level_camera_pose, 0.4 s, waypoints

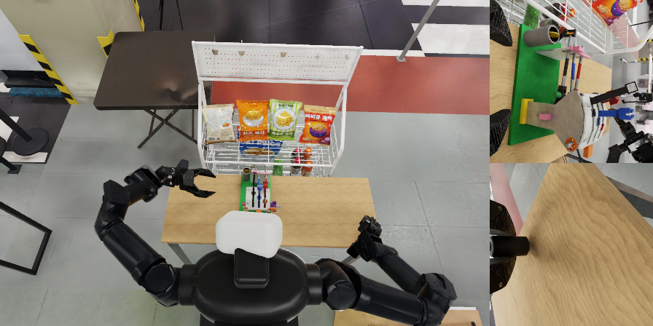R 609 1320 460, 46 71 54, -76 0 64, 23. L -122 1209 587, 88 47 5, 5 0 -100, 80. Camera 1347, 1 86 50, 100 -1 0
R652830365546571554424500564023 L470802397588547505505500400080

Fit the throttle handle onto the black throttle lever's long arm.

R631798368535579550427489567000
